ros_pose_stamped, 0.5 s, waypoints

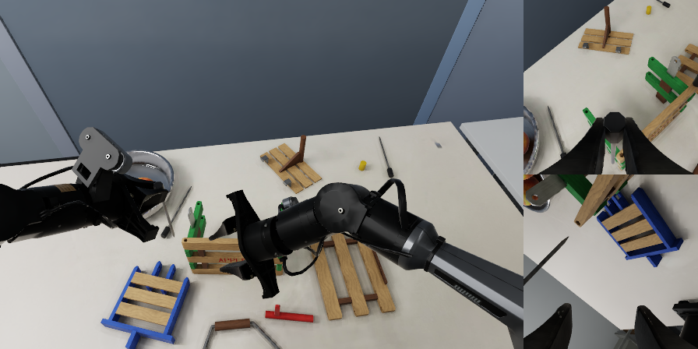R 272 44 238, 22 71 -67, -80 -26 -54, 43. L 344 141 317, 56 -58 -59, -75 -66 -6, 14. Camera 0 7 746, 65 -7 -76, -10 -99 0
right_pose: {position: {x: 0.2717, y: 0.0442, z: 0.2384}, orientation: {x: -0.789, y: 0.459, z: 0.094, w: 0.398}}
right_gripper: {position: 0.0434}
left_pose: {position: {x: 0.3441, y: 0.1413, z: 0.3173}, orientation: {x: 0.807, y: -0.377, z: 0.424, w: 0.161}}
left_gripper: {position: 0.0137}

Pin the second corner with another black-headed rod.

right_pose: {position: {x: 0.2717, y: 0.0441, z: 0.2385}, orientation: {x: -0.789, y: 0.459, z: 0.094, w: 0.398}}
right_gripper: {position: 0.0439}
left_pose: {position: {x: 0.3469, y: 0.1306, z: 0.3169}, orientation: {x: 0.811, y: -0.359, z: 0.423, w: 0.186}}
left_gripper: {position: 0.0000}
